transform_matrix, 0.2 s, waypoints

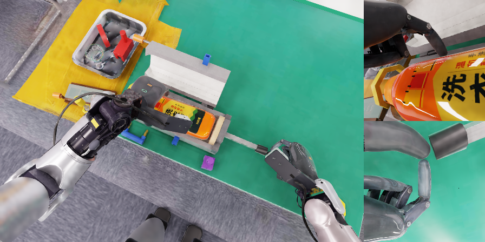R 421 -117 47, 3 69 -73, 100 -4 0, 4, tips 43 119 77, 48 113 138, 32 95 72, 10 104 72, -13 111 70. L 389 250 75, -1 3 -100, -100 -6 1, 91, tips 50 -79 145, 49 -165 153, 18 -97 70, -3 -104 71, -18 -108 68. Camera 203 77 759, 25 12 -96, 45 -89 0
right matrix: 0.028 0.999 0.026 0.421 0.726 -0.038 0.686 -0.117 0.687 0.000 -0.727 0.047; gripper: 0.004; thumb: 0.043 0.119 0.077; index: 0.048 0.113 0.138; middle: 0.032 0.095 0.072; ring: 0.010 0.104 0.072; little: -0.013 0.111 0.070
left matrix: 0.055 -0.998 -0.013 0.389 -0.998 -0.056 0.032 0.250 -0.033 0.011 -0.999 0.075; gripper: 0.091; thumb: 0.050 -0.079 0.145; index: 0.049 -0.165 0.153; middle: 0.018 -0.097 0.070; ring: -0.003 -0.104 0.071; little: -0.018 -0.108 0.068

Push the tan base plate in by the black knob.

right matrix: 0.024 0.999 0.024 0.420 0.726 -0.034 0.687 -0.108 0.688 0.001 -0.726 0.048; gripper: 0.002
left matrix: 0.017 -1.000 -0.006 0.384 -1.000 -0.017 0.024 0.237 -0.024 0.006 -1.000 0.109; gripper: 0.086
